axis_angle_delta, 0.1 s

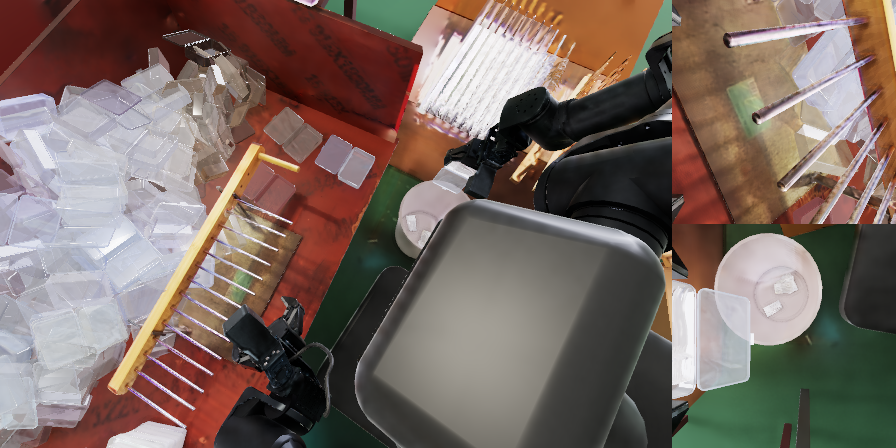R 111 -499 -122, 19 1 -98, 97 18 19, 86. L 298 108 76, 65 -16 -74, -24 -97 1, 106. Camera 171 38 798, 15 -22 -96, -83 -55 0

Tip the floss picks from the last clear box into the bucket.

right position: 0.1 -2.5 -0.7; rotation: -0.96 -0.04 0.27 17.1; gripper: 7.3
left position: 0.0 0.0 0.0; rotation: 0.88 -0.10 0.46 0.1; gripper: 10.6
